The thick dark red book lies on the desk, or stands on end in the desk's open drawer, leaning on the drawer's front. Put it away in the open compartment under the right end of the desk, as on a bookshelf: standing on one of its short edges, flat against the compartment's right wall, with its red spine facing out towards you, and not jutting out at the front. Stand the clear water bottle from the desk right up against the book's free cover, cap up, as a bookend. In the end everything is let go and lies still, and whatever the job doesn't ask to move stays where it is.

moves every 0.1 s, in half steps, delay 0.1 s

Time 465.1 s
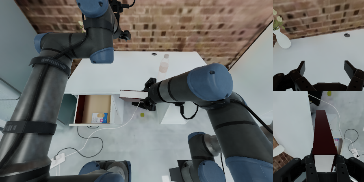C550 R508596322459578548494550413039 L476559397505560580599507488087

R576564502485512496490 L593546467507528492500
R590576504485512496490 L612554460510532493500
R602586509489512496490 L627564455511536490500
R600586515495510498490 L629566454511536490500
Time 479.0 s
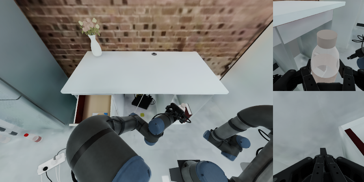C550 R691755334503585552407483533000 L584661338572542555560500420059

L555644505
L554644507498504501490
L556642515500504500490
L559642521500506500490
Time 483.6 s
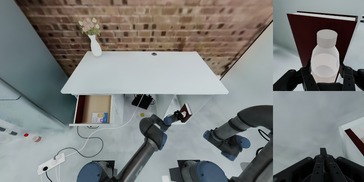C550 R691755333503585552407483533000 L644773386581542542546500411059

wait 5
L499502498501500502514
L497502499501500502511
L494502496500500500511
L494502496500500500508
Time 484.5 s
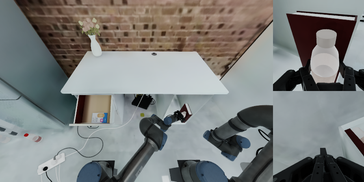C550 R691755333503585552407483533000 L644773385580542542546501411066

L477500489
L460498481
L447498472
L448496469
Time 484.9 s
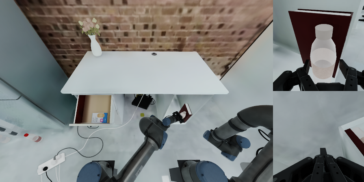C550 R691755333503585552407483533000 L639774383580542542546501411070

L451492457500496500500
L454486444500494500500
L457476419500488500500
L459470400499486498500
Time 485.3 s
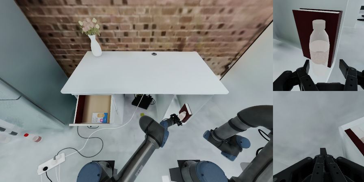C550 R691755333503585552407483533000 L630772374579542544548501412070

L466470405497486499500
L472476427497490499500
L486486462
L494494483
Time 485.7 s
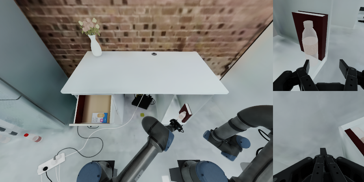C550 R691755333503585552407483533000 L624768359576543549555499416070

hold
hold
hold
hold
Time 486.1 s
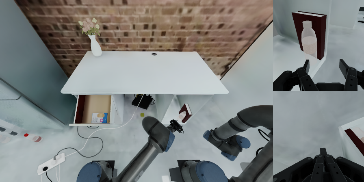C550 R691755333503585552407483533000 L624767358576543549555499416070

hold
hold
hold
hold
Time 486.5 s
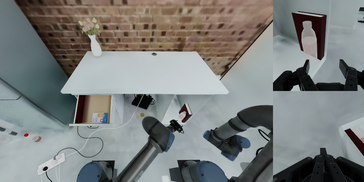C550 R691755333503585552407483533000 L624767358576543549555499416070

hold
hold
hold
hold
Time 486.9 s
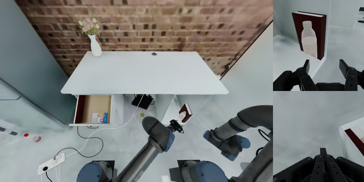C550 R691755333503585552407483533000 L624767358576543549555499416070

done
